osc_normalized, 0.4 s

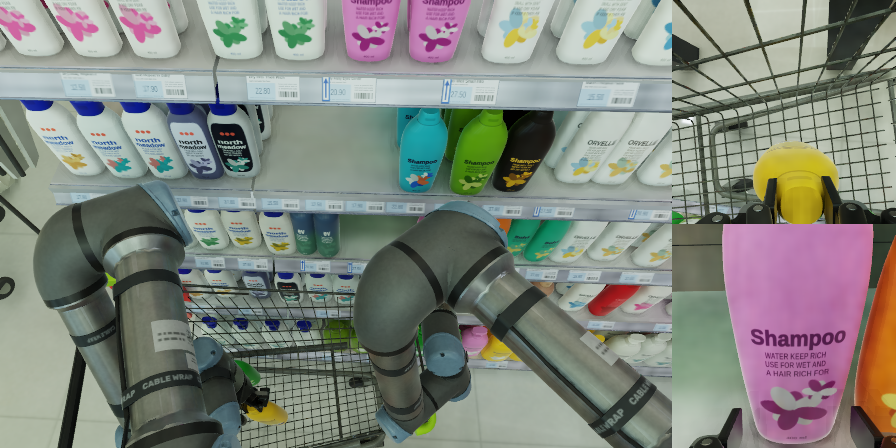R 606 -174 -263, 93 -1 -38, -1 -100 -1, 76. L 267 246 -467, -15 -18 -97, -6 98 -18, 33. Camera 72 1 749, 52 5 -85, 5 -100 -2

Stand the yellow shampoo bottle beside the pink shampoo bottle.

[-0.108, 0.001, 0.075, 0.000, 0.000, 0.000, -0.73, 0.007, 0.013, 0.144, 0.000, 0.000, 0.000, 1.00]
